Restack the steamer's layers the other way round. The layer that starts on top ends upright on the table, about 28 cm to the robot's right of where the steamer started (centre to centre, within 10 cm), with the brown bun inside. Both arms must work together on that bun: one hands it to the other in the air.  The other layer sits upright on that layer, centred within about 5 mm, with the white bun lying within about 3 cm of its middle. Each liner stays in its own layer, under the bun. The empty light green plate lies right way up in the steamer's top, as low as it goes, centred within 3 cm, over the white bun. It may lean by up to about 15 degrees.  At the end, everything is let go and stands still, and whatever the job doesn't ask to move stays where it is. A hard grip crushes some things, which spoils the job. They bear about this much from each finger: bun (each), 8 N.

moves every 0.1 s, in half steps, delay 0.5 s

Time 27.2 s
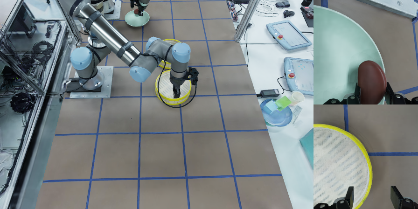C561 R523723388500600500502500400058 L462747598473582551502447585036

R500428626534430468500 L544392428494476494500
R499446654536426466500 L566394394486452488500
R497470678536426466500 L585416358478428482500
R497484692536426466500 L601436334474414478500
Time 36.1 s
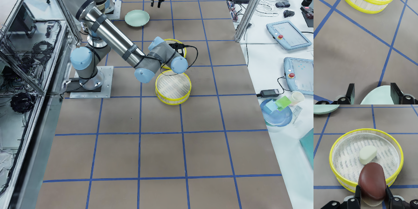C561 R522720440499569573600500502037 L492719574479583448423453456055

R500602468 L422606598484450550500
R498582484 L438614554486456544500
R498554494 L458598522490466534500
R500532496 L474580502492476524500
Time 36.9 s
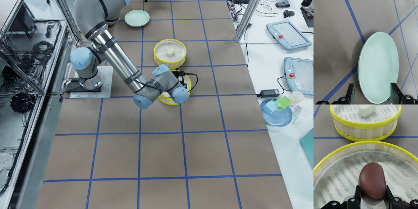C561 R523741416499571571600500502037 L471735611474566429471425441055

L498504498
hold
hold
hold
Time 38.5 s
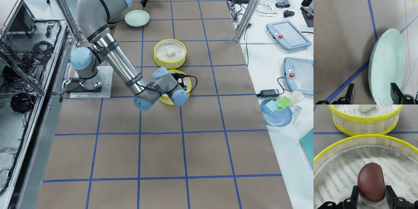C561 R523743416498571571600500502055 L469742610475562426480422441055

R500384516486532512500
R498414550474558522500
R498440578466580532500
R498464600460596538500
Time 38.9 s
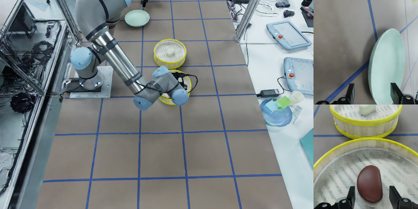C561 R522737415498570571600501502054 L469742610475562426480422441055

R496478614456606540500
R494488622454610542500
R494490628452614542500
R494498630450618544500
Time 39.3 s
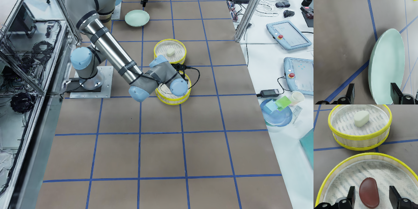C561 R523724417504576565599507486054 L469742610475562426480422441055

R494502632448622546500
R494512628448622544500
R494522626446622544500
R494530612450612540500
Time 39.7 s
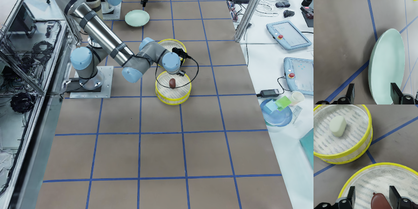C561 R522722430513587547583517446054 L469742610475562426479422441055

R496536600454602534500
R498536578464582526500
R498530556472560520500
R500522534482538512500
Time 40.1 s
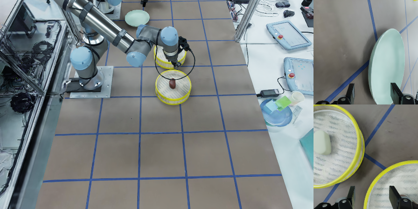C561 R521723444511596525550516415054 L469742610475562426479422441055

R500514520490522506500
R500508510494510504500
R500504506
hold
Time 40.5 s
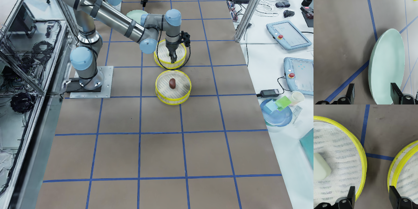C561 R521727454503600505511504401054 L469742610475562426479422441055

hold
hold
hold
R502516500500500500476 L496510490500500500465
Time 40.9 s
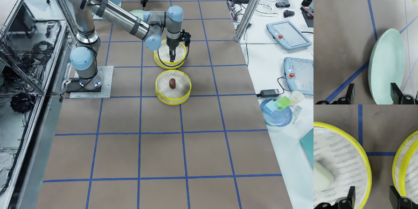C561 R521729457500600500503500400054 L469742610475562426479422441055

R502530498502500500476 L492520478500500500465
R502556498502500500476 L486536460500500500465
R500576498 L480548444
R500574498500500500485 L480546446500500502474
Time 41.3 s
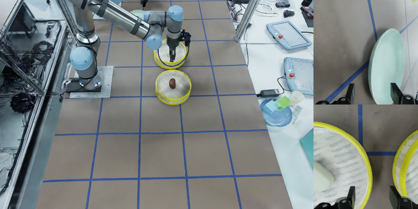C561 R521729457500600500502500400054 L469742610475562426479422441055

R500566498 L482542452500500502488
R500546498 L486528466
R498528498 L492518478
R498516498 L496510488
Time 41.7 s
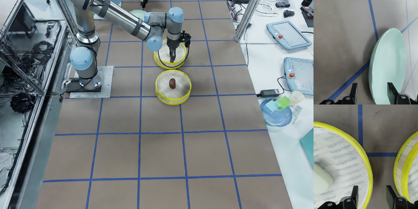C561 R521732457500600500502500400038 L468744608475563426479422441039

R498508500 L498506494
R498504500 L498504496
hold
hold
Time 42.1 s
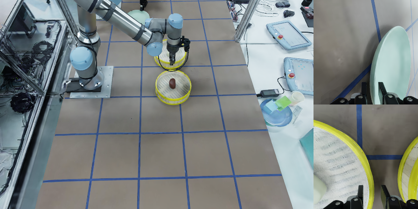C561 R521740457500600500502500400030 L466749602474563426480422441020

hold
hold
hold
hold
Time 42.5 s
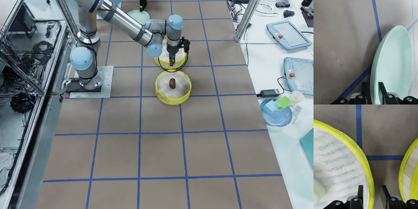C561 R521741457500600500502500400030 L466750602474563426480422441020

R502498500500500500470 L500498500500500500480
R502498500500500500470 L500498500500500500480
R502498500500500500470 L500498500500500500480
hold
R500498500500500498479 L502498502500500500488
R500498500500500498491
R500482500500500498491 L502482502
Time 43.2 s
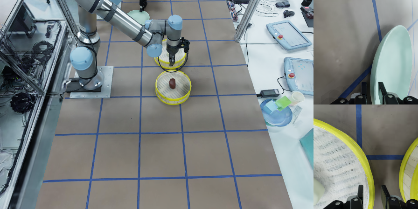C561 R521741457500600500502500400030 L466750601474562426480422441020

R500464500500500500491 L502468502
R500424500 L504428496
R500386500 L506392490
R502368478 L518360464
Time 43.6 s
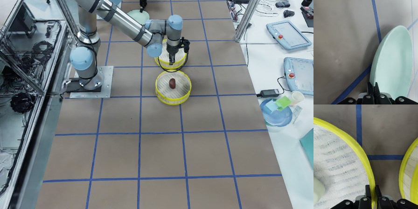C561 R521741457500600500502500400010 L466750601474562426480422441003

R502362456 L530338440
R504394402 L548346402
R503426358 L564360372
R505458318 L577392344
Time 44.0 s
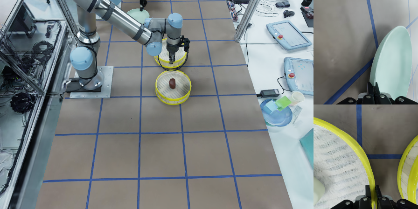C561 R521736457500600500502500400010 L466744601474562426480422441003

R505478294 L587422324
R505490282 L593446312
R505496274 L597460306
R505500280 L599470302
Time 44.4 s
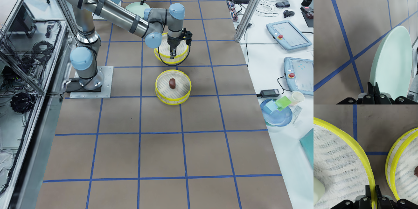C561 R521721449500600500502500400010 L470726593474563426480422441003

R505504288 L601474300
R503512316 L601478298
R503516340 L601478298
R502518378 L601480298
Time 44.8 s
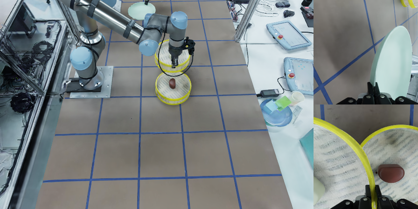C561 R522719425500600500502500400010 L481717572474563427480422441003

R502516410 L601480298
R502512442 L595480306
R502508466 L591482316
R502506482 L577484340
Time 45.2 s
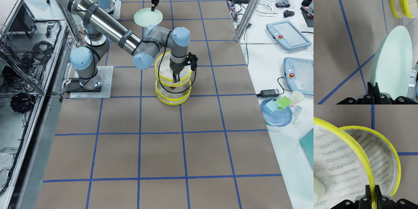C561 R523719400500600500502500400010 L494714549474563427480422441003

R500504492 L567488360
R500504496 L552492394
L540494420
L526498450
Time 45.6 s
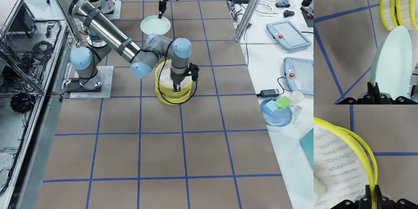C561 R523721390500600500502500400010 L506711525474563426480422441003

L514500470
L508500484
L504502492
L502502496
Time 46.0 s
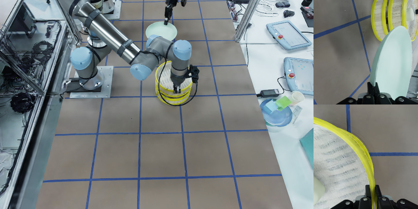C561 R523721389500600500502500400010 L514710510474563426480422441003

hold
hold
hold
hold
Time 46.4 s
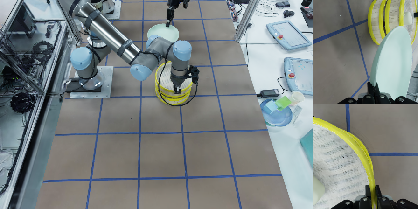C561 R523721389500600500502500400010 L515709506474562426480422441003

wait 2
R498502502498500500491
R496506504494500500491
R496508504492500498491
R498510502492500498491
R498508500492500498491
R500508498
R500506494
R500504490
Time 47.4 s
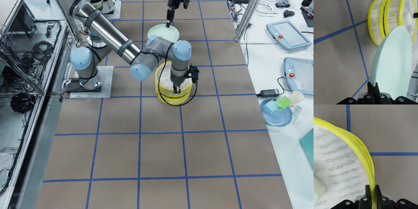C561 R523722389499600499502499400010 L515710506474562426480422441003

R500502488
R500502486
R500504484502500502491
R500506482
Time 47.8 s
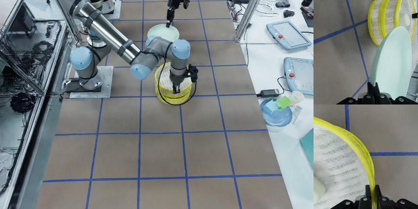C561 R523723390500600496502496400010 L515710506474562426480422441003

R502508482506500500491
R502512484508500500491
R502514486508500500491
R502516488508500500491
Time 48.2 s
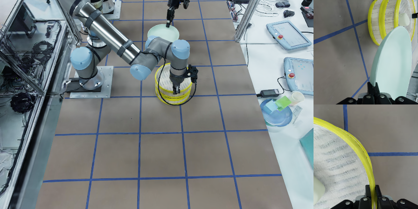C561 R523723389500600495502495400010 L515710506474562426480422441003

R500512490
R500508492
R500504494
R500502496
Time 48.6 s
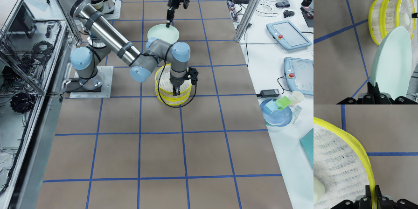C561 R523724387500600497502497400010 L515710506474562426480422441003

hold
hold
hold
hold
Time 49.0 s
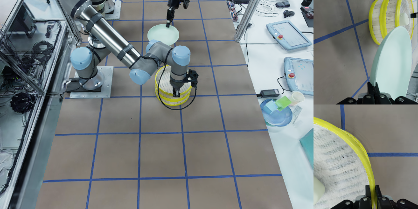C561 R523726386500600500502500400010 L515710506474562426480422441003

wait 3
R500500500500500500521
R500500500500500500521
R500500500500500500521 L504500484
R500500500500500500521 L508500468
R500482500500500500517 L516500428
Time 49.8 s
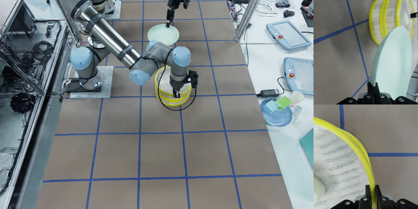C561 R523726386500600500502500400010 L515710506474562426480422441003

R500464500 L524500392
R500422494 L531500350
R500384488 L539500320
R502354454 L541502298
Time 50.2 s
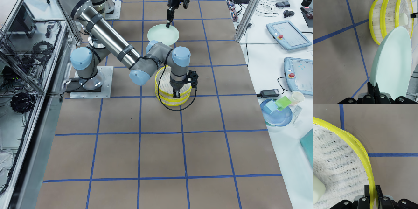C561 R523726386500600500502500400029 L516710505474562426480422441003

R502334422 L543502286
R502332396 L543502280
R500334380 L543502278
R500354384 L543504286
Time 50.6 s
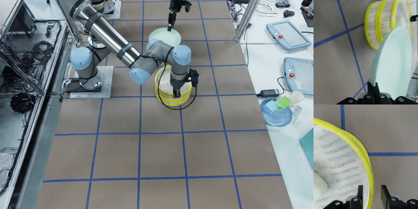C561 R523720385500600501502501400030 L519709492474563426480422441003

R500372394 L541504292500500502497
R500404418 L535518320
R500430438 L529530346
R500456460 L518546392
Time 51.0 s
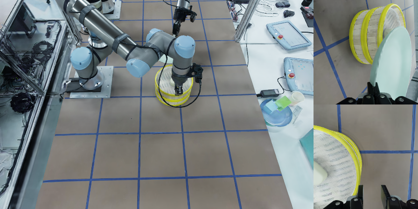C561 R523701376500600501502501400030 L525709466474562426480422441003

R500474476 L510558432
R500486488 L504556462
R500494494 L502550480
L500536490
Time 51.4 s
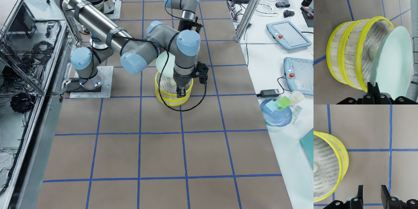C561 R524687364500600500502500400030 L530710443474562426480422441003

L500524494
L500514496
R500504502 L500510498
R500502502 L500506498
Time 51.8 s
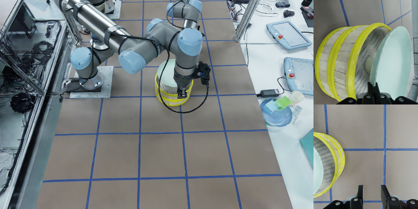C561 R524683361500600500502500400030 L531715435474562426481422441003

R498502502 L500506498
R500502502 L498504498
hold
hold
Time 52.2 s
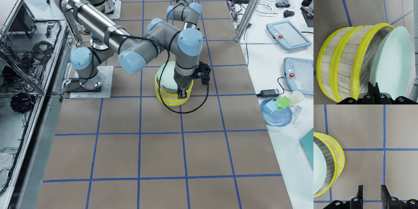C561 R524683360500600500502500400030 L531718435474562426481422441003

hold
hold
hold
L500500502500500500517
